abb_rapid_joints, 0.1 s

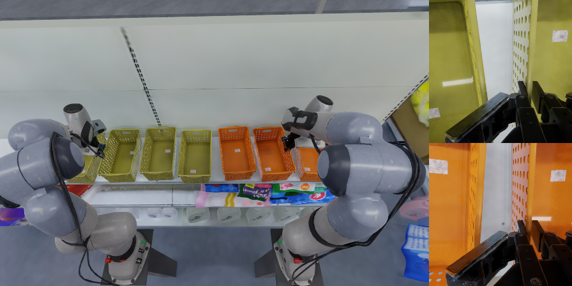R joints 12 -1 -18 -142 16 136 -23, 441 -388 117, -8 20 -98, -8 98 21, 14. L joints 11 2 14 -141 18 144 14, 424 603 115, -6 19 -98, 7 98 19, 13. Camera -154 -42 1139, 53 2 -85, 0 -100 -2
T_ROB_R: MoveAbsJ [12.2,-0.7,-18.1,-142.4,15.5,135.7,-22.6], vmax, fine, tool0;
T_ROB_R: g_MoveTo 14.3;
T_ROB_L: MoveAbsJ [11.1,1.9,13.5,-141.4,18.0,143.7,13.8], vmax, fine, tool0;
T_ROB_L: g_MoveTo 13.2;

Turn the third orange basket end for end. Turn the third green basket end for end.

T_ROB_R: MoveAbsJ [12.2,0.2,-17.7,-142.6,15.7,136.8,-22.7], vmax, fine, tool0;
T_ROB_R: g_MoveTo 13.8;
T_ROB_L: MoveAbsJ [11.3,1.9,13.7,-142.2,18.0,145.5,14.3], vmax, fine, tool0;
T_ROB_L: g_MoveTo 13.4;
